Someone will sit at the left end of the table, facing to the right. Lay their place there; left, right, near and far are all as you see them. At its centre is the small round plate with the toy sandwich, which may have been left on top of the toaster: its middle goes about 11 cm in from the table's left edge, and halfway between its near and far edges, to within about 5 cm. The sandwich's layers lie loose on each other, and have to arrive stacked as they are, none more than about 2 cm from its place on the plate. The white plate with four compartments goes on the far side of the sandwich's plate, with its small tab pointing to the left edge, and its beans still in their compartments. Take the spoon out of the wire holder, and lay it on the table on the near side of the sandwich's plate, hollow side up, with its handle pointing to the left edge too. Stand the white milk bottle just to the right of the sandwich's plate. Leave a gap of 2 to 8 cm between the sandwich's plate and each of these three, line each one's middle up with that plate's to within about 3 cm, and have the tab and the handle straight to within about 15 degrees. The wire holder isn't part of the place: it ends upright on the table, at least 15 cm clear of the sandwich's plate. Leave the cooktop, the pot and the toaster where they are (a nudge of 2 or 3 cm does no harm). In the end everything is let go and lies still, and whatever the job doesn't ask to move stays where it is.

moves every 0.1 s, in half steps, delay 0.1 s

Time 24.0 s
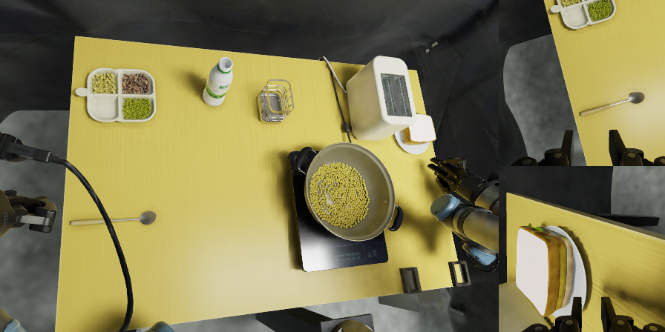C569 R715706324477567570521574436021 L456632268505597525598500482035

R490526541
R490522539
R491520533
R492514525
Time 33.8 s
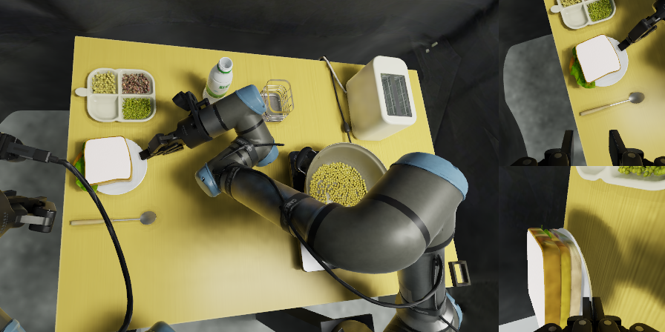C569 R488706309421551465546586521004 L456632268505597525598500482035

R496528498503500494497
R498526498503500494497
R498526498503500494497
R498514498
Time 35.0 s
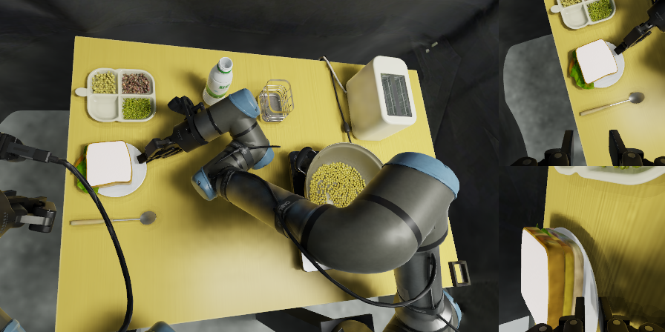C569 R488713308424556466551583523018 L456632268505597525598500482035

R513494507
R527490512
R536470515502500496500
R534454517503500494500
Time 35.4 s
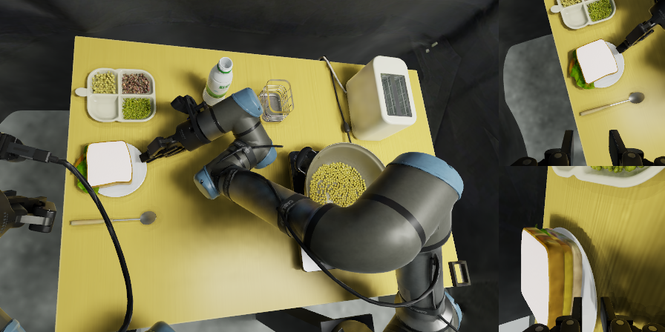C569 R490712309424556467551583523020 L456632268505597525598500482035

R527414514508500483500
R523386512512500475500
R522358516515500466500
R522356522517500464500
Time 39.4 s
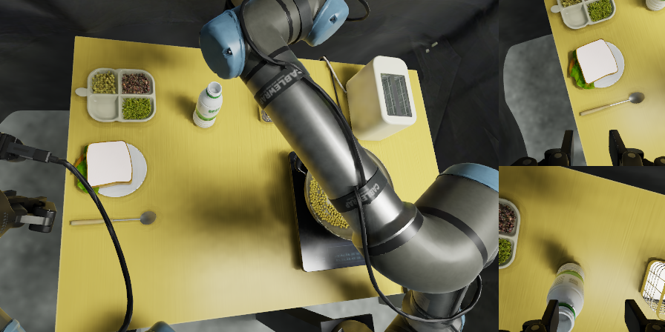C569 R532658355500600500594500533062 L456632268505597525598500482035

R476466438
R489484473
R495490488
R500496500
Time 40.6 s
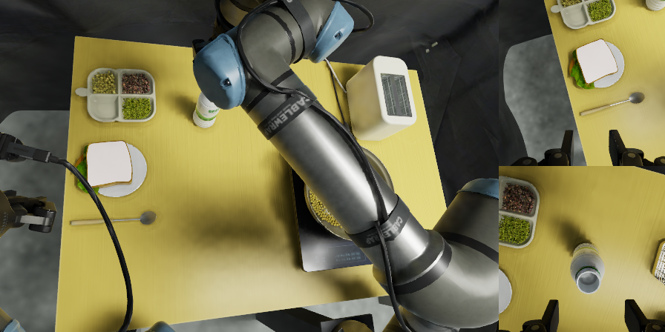C569 R528652344500600500594500533062 L456632268505597525598500482035

R502566498
R502584498
R502586498
R502574498
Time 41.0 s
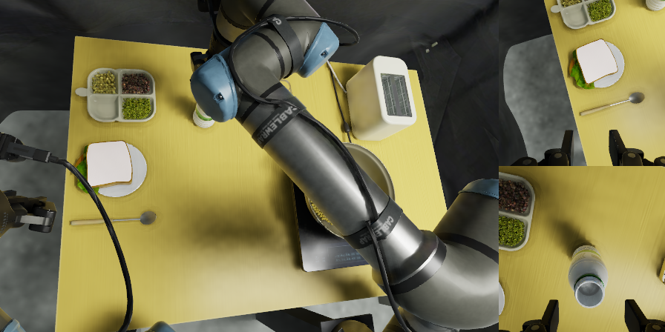C569 R528662344500600500594500533062 L456632268505597525598500482035

R500560498
R500552498
R500532500
R500518500
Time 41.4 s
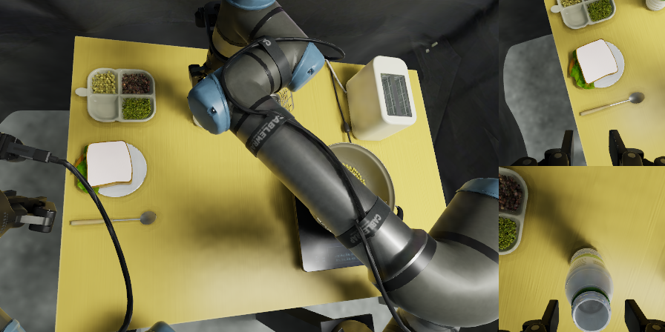C569 R528672344500600501594500533062 L456632268505597525598500482035

R500506500
R500504500
hold
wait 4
R500500500500500500460
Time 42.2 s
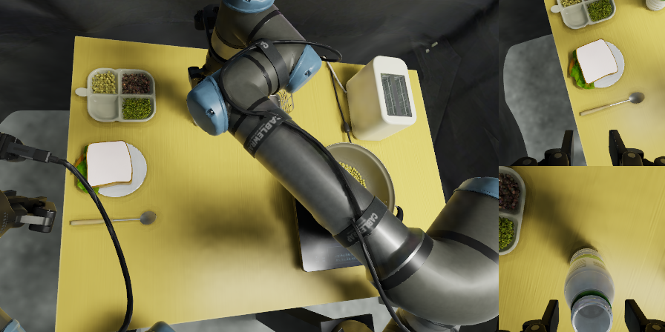C569 R528674344500600500594500533062 L456632268505597525598500482035

R500500500500500500460
R500500500500500500460
R500500500500500500460
R500500500500500500465
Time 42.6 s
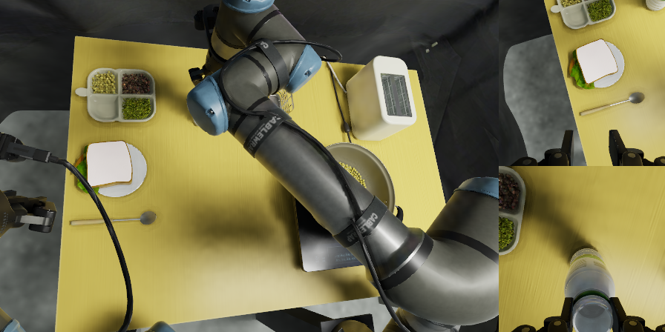C569 R528674344500600500594500533036 L456632268505597525598500482035

R500500500500500500465
R500488500500500500465
R500476500
R500464500
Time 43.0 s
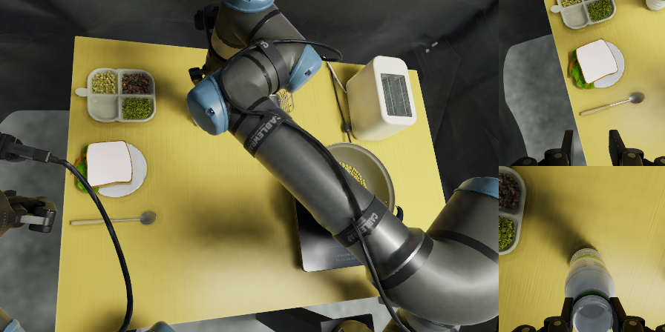C569 R528674344500600500594500533036 L456632268505597525598500482035

R500462500
R500474500
R500488500
R500496500
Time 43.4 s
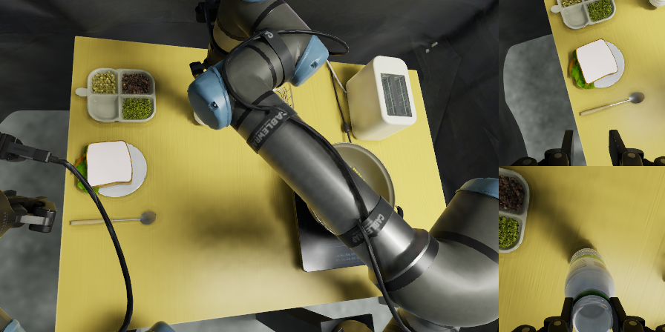C569 R528669344500600500594500533036 L456632268505597525598500482035

R500496500
hold
hold
hold
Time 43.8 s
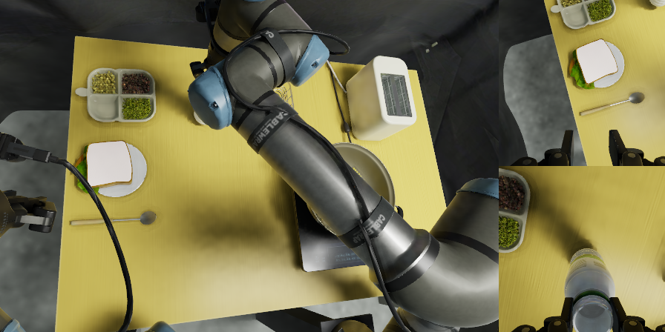C569 R528669344500600500594500533036 L456632268505597525598500482035

hold
R495500486500496500490
R489500473500492500490
R476502438500484500490
R468502417500480500490
R458504389500474500490
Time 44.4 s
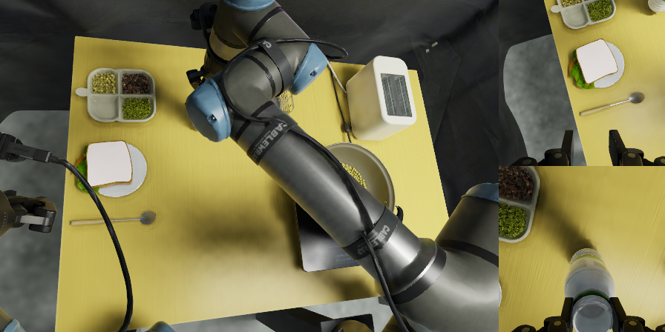C569 R525668337500600500592500539036 L456632268505597525598500482035

R455504384500470500490
R453504380500470500490
R455502386500470500490
R466506411500478500490
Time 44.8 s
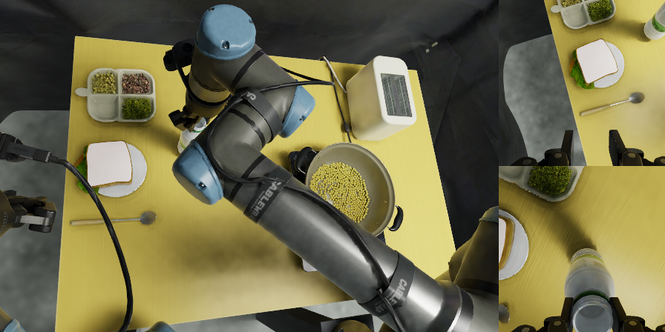C569 R518669319500600500585500553036 L456632268505597525598500482035

R474512432500482500490
R486518463500492500490
R492520479
R497522492
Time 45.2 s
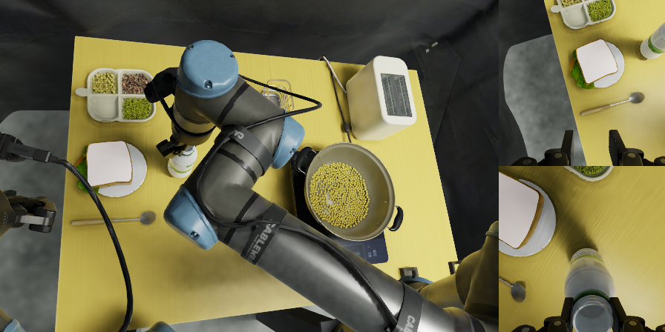C569 R513671305500600500578500563036 L456632268505597525598500482035

R498524496500498500490
R500518498
R500512498
R500504498
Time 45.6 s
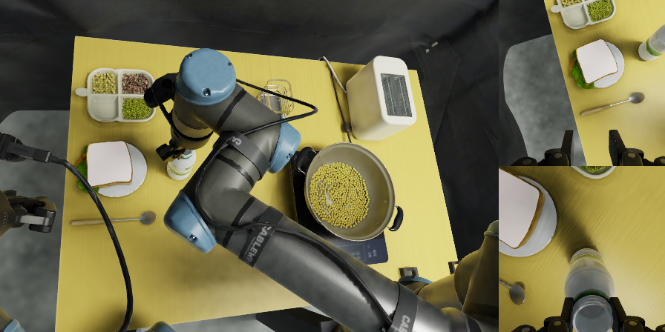C569 R513674305499600501577500563036 L456632268505597525598500482035

R500504498
R500504500
R500504500
hold
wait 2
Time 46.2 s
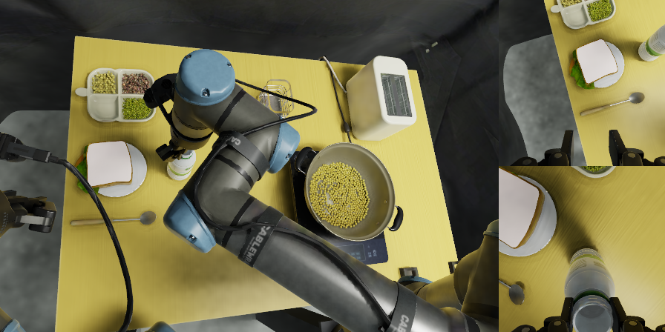C569 R513674305500600500577500564036 L456632268505597525598500482035

R500502500500500500527
R500500500500500500527
R500500500500500500527
R500500500500500500519
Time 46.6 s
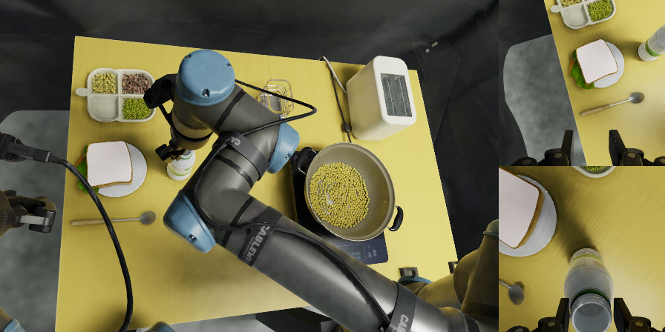C569 R513674305500600500577500564050 L456632268505597525598500482035

R500482500500500500506
R500462500
R510416499
R520384498502496502500
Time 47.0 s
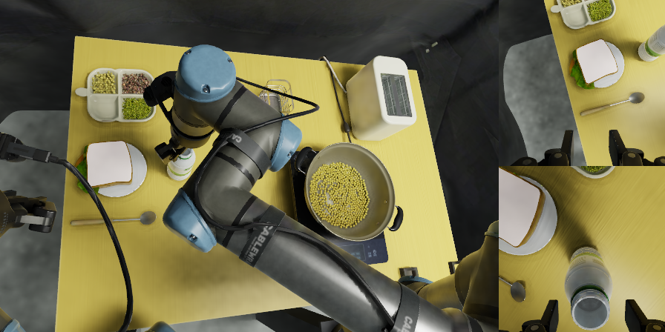C569 R513670305500600500577500564062 L456632268505597525598500482035

R560380494505488506500
R596398493507482507500
R624422490507480507500
R622430491509480507500
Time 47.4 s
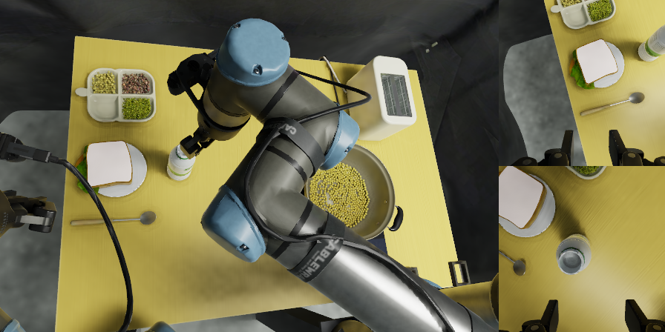C569 R524651303497600503572501569062 L456632268505597525598500482035

R596450493507484505500
R568462496504488504500
R530482499
R516492499
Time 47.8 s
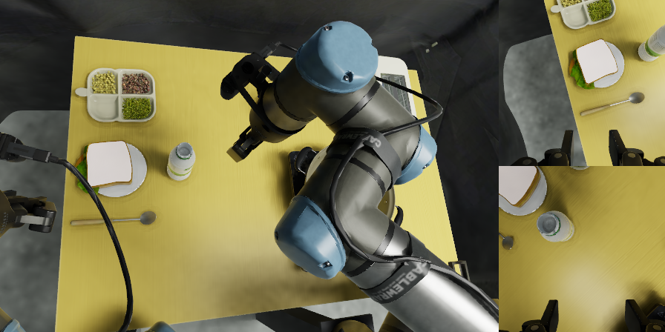C569 R540642302493600506565500576062 L456632268505597525598500482035

hold
hold
hold
hold
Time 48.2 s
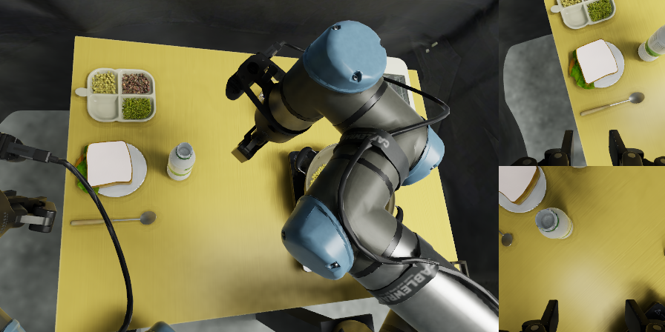C569 R541642302493600506565500576062 L456632268505597525598500482035

hold
hold
hold
hold
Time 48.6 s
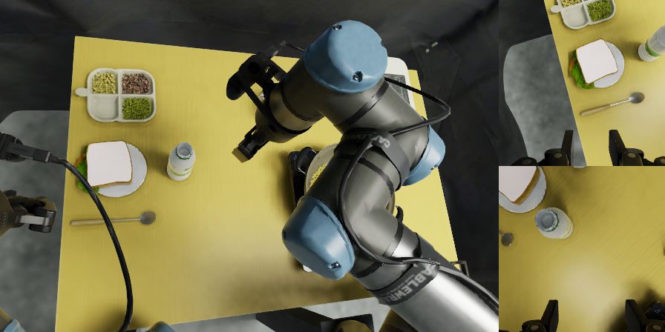C569 R541642302493600506565500576062 L456632268505597525598500482035

hold
hold
hold
hold
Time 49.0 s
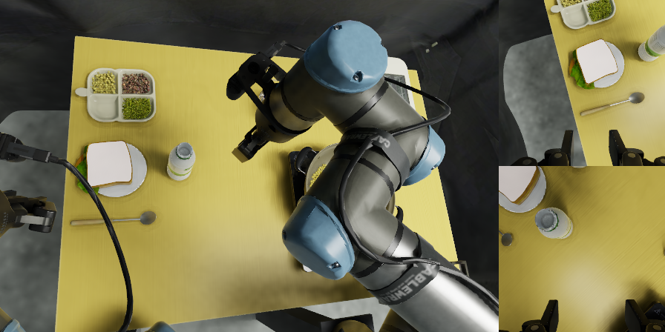C569 R541642302493600506565500576062 L456632268505597525598500482035

done
